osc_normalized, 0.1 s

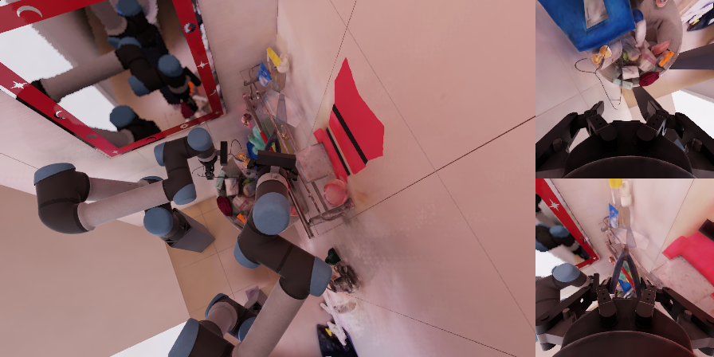R 425 47 708, 48 48 -74, 64 -77 -8, 56. L 326 300 312, -2 1 -100, -67 -74 0, 85. Camera 214 -149 1527, 19 20 -96, 72 -69 0

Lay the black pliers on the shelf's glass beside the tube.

[0.095, 0.016, 0.003, -0.012, 0.005, 0.007, 0.64, 0.000, 0.000, 0.000, 0.000, 0.000, 0.000, -1.00]
